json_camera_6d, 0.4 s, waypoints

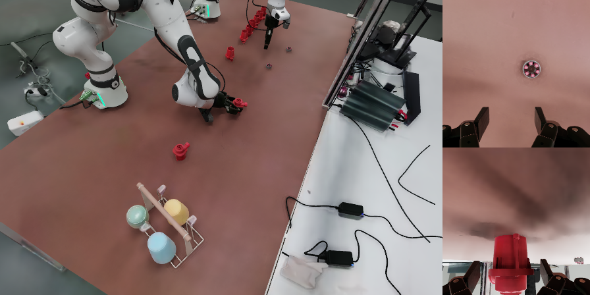R 82 -215 1193, 76 4 65, -42 -74 53, 80. L 263 -600 1394, -9 62 78, -20 76 -62, 58. Camera 859, 6 -60 -80
{"right": {"position": [0.082, -0.215, 1.193], "rotation": [-0.499, 0.677, 0.541, -0.420, -0.735, 0.532], "gripper": 0.080}, "left": {"position": [0.263, -0.600, 1.394], "rotation": [0.975, 0.212, -0.058, -0.202, 0.759, -0.619], "gripper": 0.058}}

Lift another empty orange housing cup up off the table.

{"right": {"position": [0.081, -0.217, 1.191], "rotation": [-0.498, 0.676, 0.544, -0.420, -0.736, 0.531], "gripper": 0.081}, "left": {"position": [0.294, -0.558, 1.379], "rotation": [0.983, 0.174, -0.051, -0.169, 0.782, -0.600], "gripper": 0.058}}
